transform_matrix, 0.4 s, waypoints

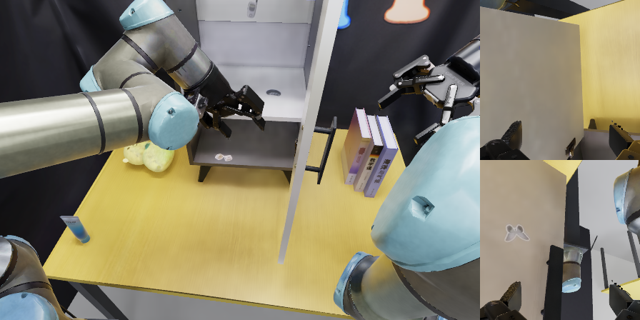R 278 -255 571, -24 75 -61, -93 -35 -6, 88. L 391 -4 453, 3 -55 -83, 27 81 -52, 88. Camera -119 -4 896, 69 2 -73, 2 -100 -1
right matrix: 0.257 -0.935 -0.245 0.278 -0.560 -0.350 0.751 -0.255 -0.788 -0.056 -0.613 0.571; gripper: 0.088
left matrix: -0.963 0.266 0.033 0.391 0.204 0.810 -0.549 -0.004 -0.173 -0.522 -0.835 0.453; gripper: 0.088

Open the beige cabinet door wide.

right matrix: 0.251 -0.938 -0.240 0.278 -0.561 -0.343 0.753 -0.256 -0.789 -0.055 -0.613 0.571
left matrix: -0.963 0.268 -0.003 0.367 0.223 0.798 -0.560 -0.049 -0.148 -0.540 -0.829 0.435
